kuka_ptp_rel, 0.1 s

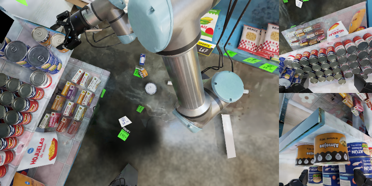R joints 80 -56 116 -193 -28 -43, 644 -43 655, 46 82 -35, -87 50 1, 88. L joints 72 -127 112 -103 -81 -16, 373 367 918, 47 1 -88, -1 100 0, 88. Camera 153 -4 1340, 11 -13 -99, -77 -64 0

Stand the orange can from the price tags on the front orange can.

R: PTP_REL {A1 -1.43, A2 -3.38, A3 3.51, A4 2.98, A5 -2.59, A6 -2.04}
L: GRIP(87.6)
